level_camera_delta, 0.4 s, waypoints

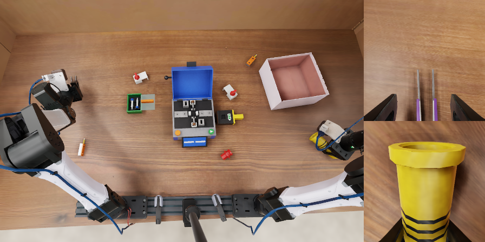R 557 764 138, -2 100 1, 73 1 68, 34. L -456 753 402, -19 49 85, 97 0 22, 49. Camera 787, 0 95 31, 100 0 0

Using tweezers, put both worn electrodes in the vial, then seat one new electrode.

R492442511510495493487 L502521501497498498499
